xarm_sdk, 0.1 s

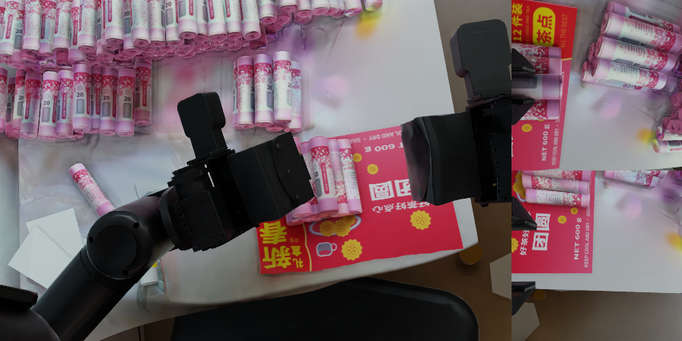R 328 -236 130, 22 24 -95, 19 -96 -20, 50. L 323 -22 81, 43 -27 -86, 19 -91 37, 24. Camera 141 -197 852, 22 28 -94, 6 -96 -27
right.set_servo_cartesian([327.5, -236.5, 129.9, -168.0, -14.8, 8.3])
right.set_gripper_position(409)
left.set_servo_cartesian([323.0, -22.3, 81.4, 156.5, -20.1, 20.2])
left.set_gripper_position(191)

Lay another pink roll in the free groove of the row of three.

right.set_servo_cartesian([327.6, -236.7, 129.9, -168.0, -14.8, 8.3])
right.set_gripper_position(404)
left.set_servo_cartesian([324.6, -23.5, 78.2, 156.4, -20.3, 20.2])
left.set_gripper_position(98)
